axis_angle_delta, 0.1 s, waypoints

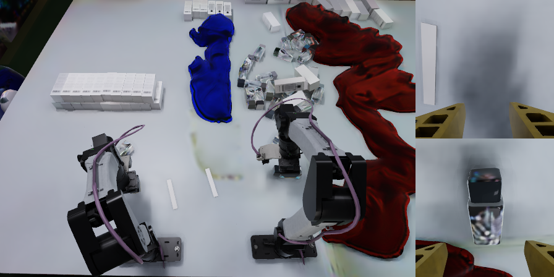R 255 -259 83, -5 -26 -97, 99 -12 -2, 65. L 173 286 69, -2 -1 -100, 19 -98 1, 36. Camera -109 31 867, 52 -1 -86, -2 -100 0

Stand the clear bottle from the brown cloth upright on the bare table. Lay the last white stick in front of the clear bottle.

right position: 0.1 0.0 0.1; rotation: 0.65 -0.41 -0.63 0.3; gripper: 6.4
left position: -0.1 4.0 0.8; rotation: 0.04 -0.09 -1.00 9.2; gripper: 3.8
